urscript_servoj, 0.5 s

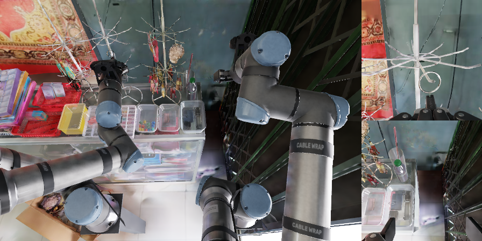R joints 75 -127 112 -104 -82 -14, 377 -232 429, 50 0 -87, 0 -100 0, 88. L joints 37 -103 140 -198 -30 -17, 518 225 403, 98 14 -16, 15 -99 0, 1. Camera -119 -30 985, 51 -2 -86, -3 -100 0
servoj([1.3006, -2.2086, 1.9486, -1.8166, -1.4360, -0.2375]) # right
rq_move(0) # right
servoj([0.6377, -1.8025, 2.4429, -3.4533, -0.5162, -0.2893]) # left
rq_move(253) # left

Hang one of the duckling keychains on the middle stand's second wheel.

servoj([0.6678, -1.7715, 2.4344, -3.4921, -0.5466, -0.2706]) # left
rq_move(255) # left
